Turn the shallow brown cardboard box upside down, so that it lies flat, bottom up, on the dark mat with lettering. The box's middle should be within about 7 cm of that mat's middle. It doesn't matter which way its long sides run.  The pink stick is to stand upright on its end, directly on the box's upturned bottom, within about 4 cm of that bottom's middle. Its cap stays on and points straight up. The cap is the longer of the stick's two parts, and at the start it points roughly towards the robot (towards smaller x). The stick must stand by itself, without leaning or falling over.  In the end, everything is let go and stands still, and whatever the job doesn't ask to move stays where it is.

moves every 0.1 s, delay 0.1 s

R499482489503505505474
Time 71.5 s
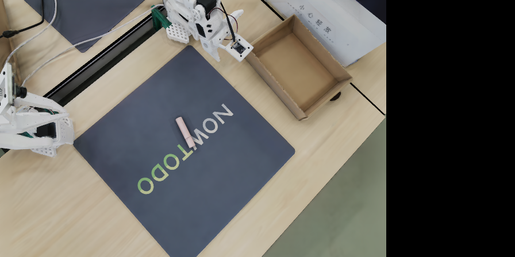C579 R528648327531591473434501425113

R496466478509511510475
R492470468510514512460
R488480463511514512471
R488491471509511508481
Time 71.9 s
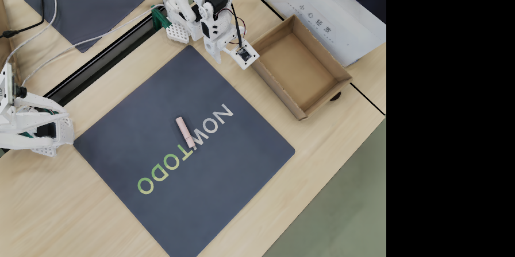C579 R527639319518596478426499433075

R486497474507508506473
R483499473507507506478
R480499470508508505485
R487499482505505503500
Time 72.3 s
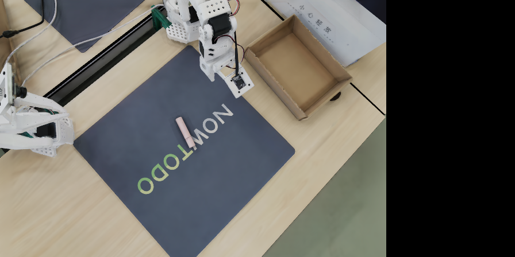C579 R522636306508598484420497440043

R488503483505503502500
R484505475506503502500
R482507473506503502500
R488505483504502501500
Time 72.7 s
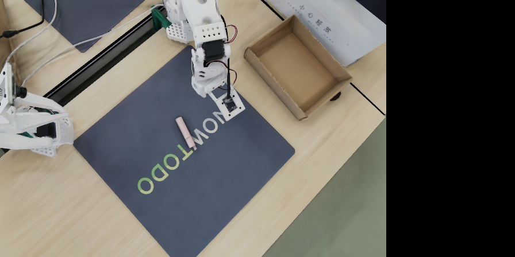C579 R517637296504599489418497442042

R491507487503502501500
R491509488503501501500
R490510489503501501500
R491508491
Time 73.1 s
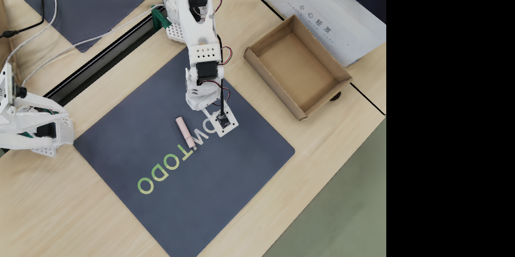C579 R514639290503600492419498442042

R493507493
R493506494
R494506496
R494505496503501500500
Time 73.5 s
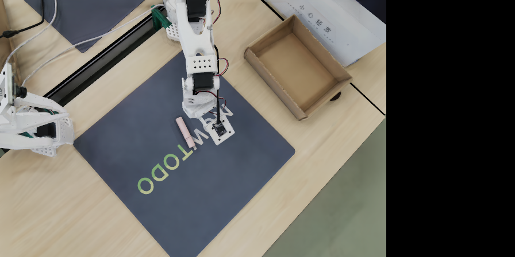C579 R513641286503600492419497442042

R494505496503501500500
R494505496
R495504499
R496503501
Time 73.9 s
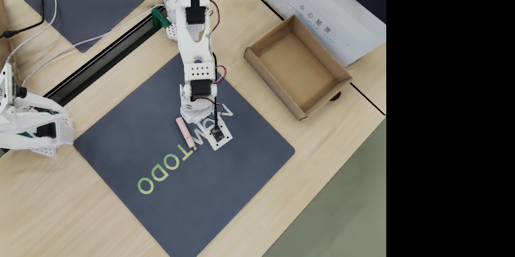C579 R512642284503600492419498442042

R496503502
R496503502
R497502502
R497502502
R498501502
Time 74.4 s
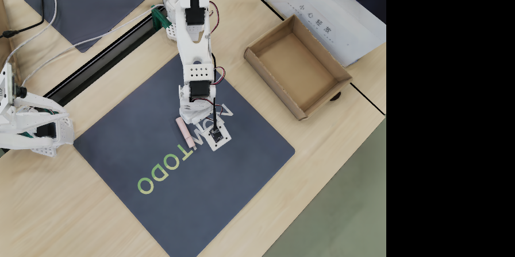C579 R511643284502600493419498442042

R498501501
hold
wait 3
R498500498500501500500
R496501496500502500500
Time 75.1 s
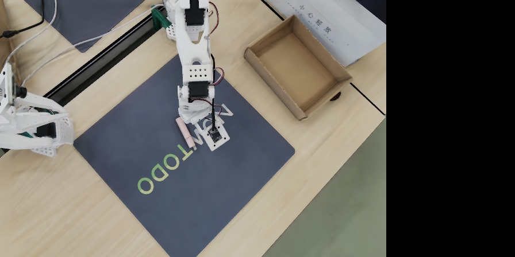C579 R511643284502600494418499443042

R495502496500503500500
R494502496500503500500
R494501496500503500500
R495501496501503500500
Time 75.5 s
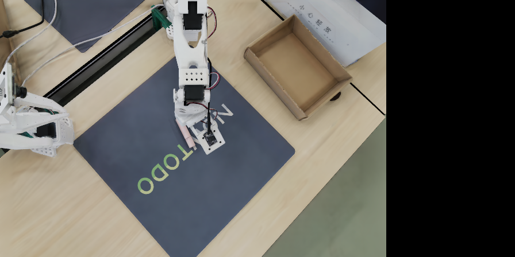C579 R509644283502600494416499446042

R495501496501503500500
R495502495500503500500
R496501496500503500500
R495502496500503500500
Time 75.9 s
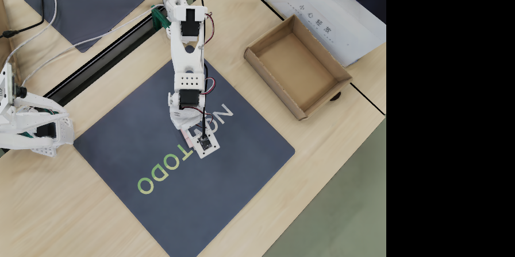C579 R507644281502600495414499448042

R494502495500503500500
R495501496500503500500
R495501496501503500500
R495501495500503500500
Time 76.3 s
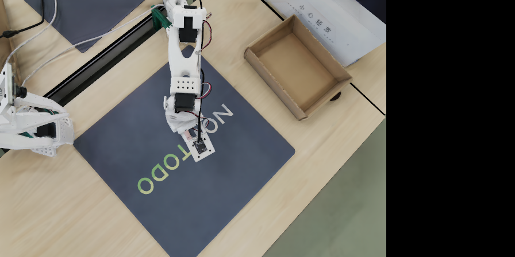C579 R505645279502600496413500451042

R495501495500503500500
R497504498
R499507499
R500507500
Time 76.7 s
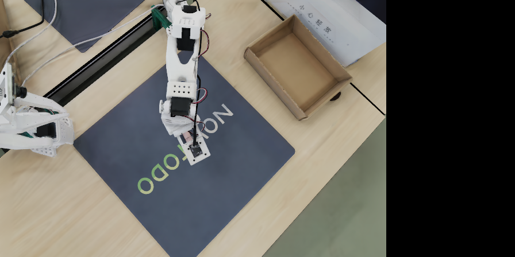C579 R503646278502600496412500453042

R500507500
R500507500
R500507500
R500508501
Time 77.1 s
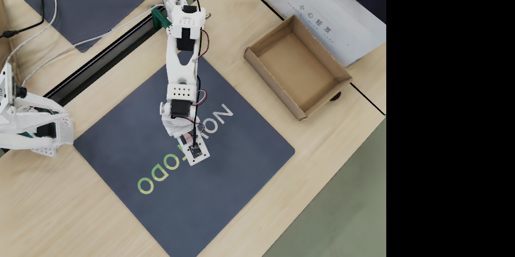C579 R503649278502600496412500453042

R500507500
R500507500
R501507500
R500508500501501500500
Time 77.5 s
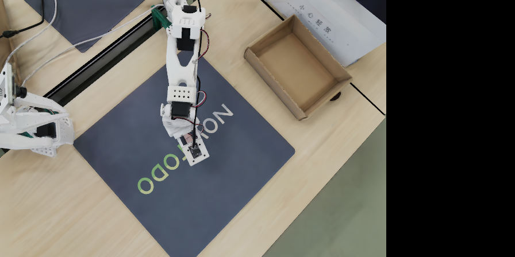C579 R503651278502600496412500453042

R500507500
R500508500
R500507499
R500508499
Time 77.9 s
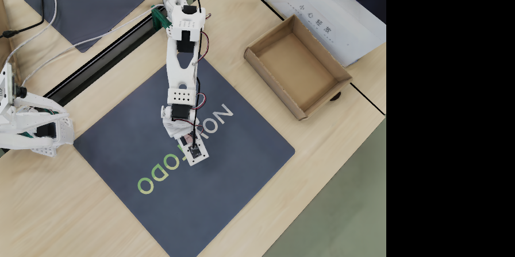C579 R503653278502600498412501453042

R500500500
hold
hold
hold
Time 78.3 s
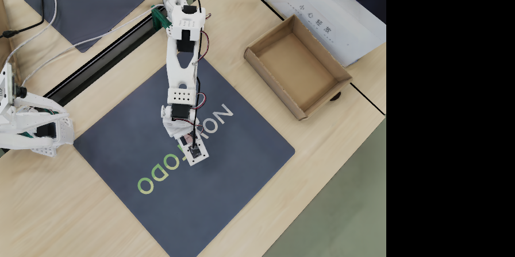C579 R503654278502600497412500453042

hold
R500499500
R500500500500499500460
R500500500500500500460
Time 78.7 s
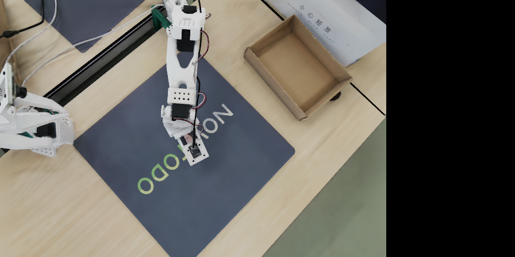C579 R503653278502600497412500453036

R499501500501501500470
R499501501501500500485
R500501501501500500485
R499500501501501500485
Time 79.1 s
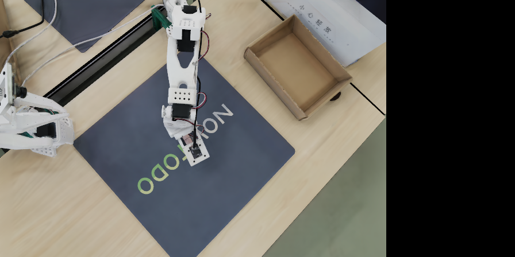C579 R503653278502600496412500453015

hold
hold
hold
hold
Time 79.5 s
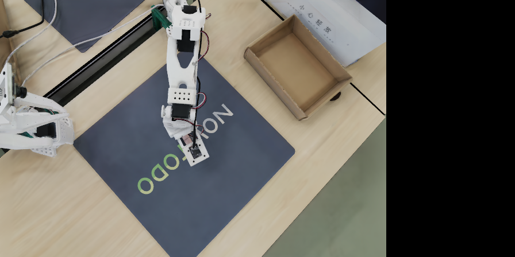C579 R503653278502600496412500453015

R506488510500493500490
R511475520500487500490
R515476524499482500490
R518483522497480500490
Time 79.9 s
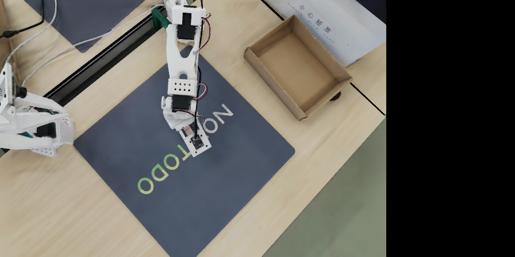C579 R504649285502600501416502446015

R518491524499480500490
R517493522498480500490
R516496522498480500490
R516497521497480500490
